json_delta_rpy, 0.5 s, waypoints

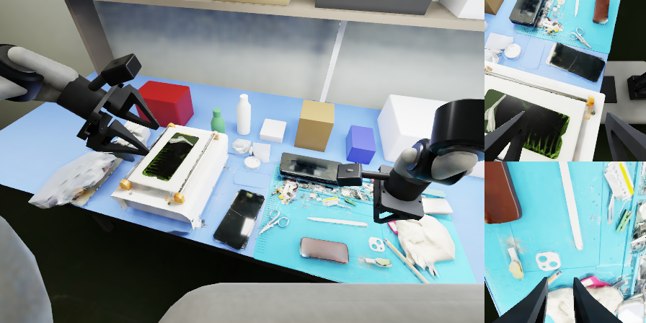R 333 -223 84, 2 0 -100, 94 -35 2, 22. L 402 232 233, 1 -70 -71, -100 0 -1, 69. Base. Camera 65 60 511, 70 0 -71, 0 -100 0

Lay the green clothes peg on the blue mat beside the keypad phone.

{"right": {"position": {"x": 92.2, "y": 5.6, "z": -10.4}, "rotation": {"roll": 0.2, "pitch": 0.2, "yaw": -16.0}, "grip": 0.24}, "left": {"position": {"x": 0.0, "y": -0.1, "z": 0.1}, "rotation": {"roll": -0.1, "pitch": -0.1, "yaw": 0.0}, "grip": 0.78}}
